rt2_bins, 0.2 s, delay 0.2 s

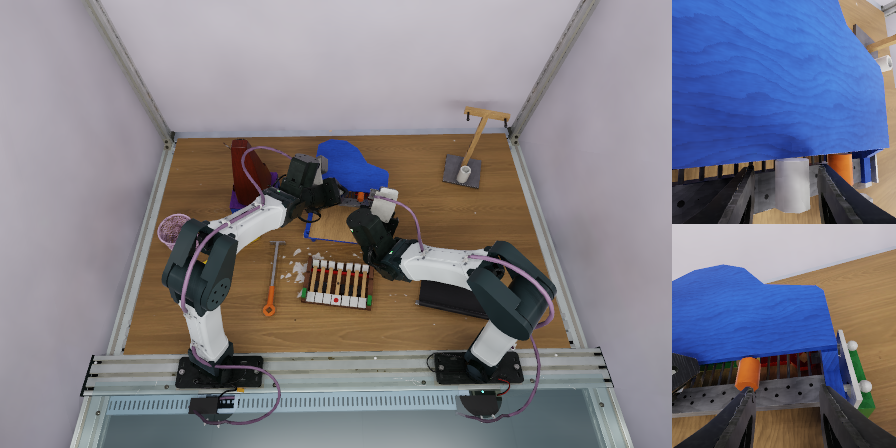R 375 -72 149, 93 -6 -37, -14 -97 -19, 33. L 426 16 128, 49 -60 -63, -11 -76 64, 33. Camera -146 26 968, 50 0 -87, -1 -100 -1

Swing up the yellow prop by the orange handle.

0 128 128 128 128 128 128 158 128 128 126 128 129 128 175
